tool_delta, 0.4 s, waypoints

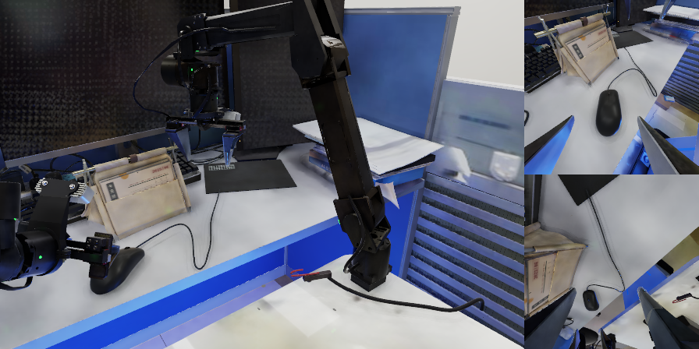R -116 276 718, 0 100 -5, 95 -1 -30, 87. L -275 338 483, 20 47 86, 97 0 -23, 87. Camera 433, 0 40 91, 100 0 0

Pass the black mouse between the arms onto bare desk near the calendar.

R500500500500500500501 L505501488499496499501
